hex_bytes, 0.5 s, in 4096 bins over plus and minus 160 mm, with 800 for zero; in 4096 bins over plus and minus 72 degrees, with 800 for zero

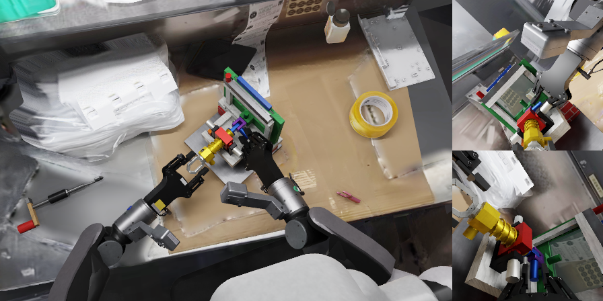R 46 982 347, -45 21 87, 44 -79 42, 18. L -67 986 282, 72 -2 70, 51 70 -51, 44. Camera 1099, 0 95 30, 100 0 0

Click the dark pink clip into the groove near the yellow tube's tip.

7ED803623800800800C1D8047FD68C8007FB80061B
